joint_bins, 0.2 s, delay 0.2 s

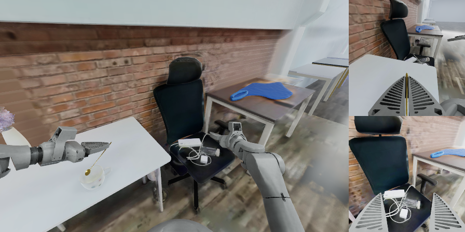R joints -72 -1 1 -117 1 -50 0, 534 -236 131, 91 0 -42, -1 -100 0, 119. L joints 94 45 -32 -108 -29 31 -51, 383 366 174, 72 -51 -48, -58 -81 0, 4. Base. Camera -121 27 637, 86 2 -51, 2 -100 0

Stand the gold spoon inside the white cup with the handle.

128 128 128 128 128 128 128 253 128 120 129 141 129 108 121 0 128 128 128
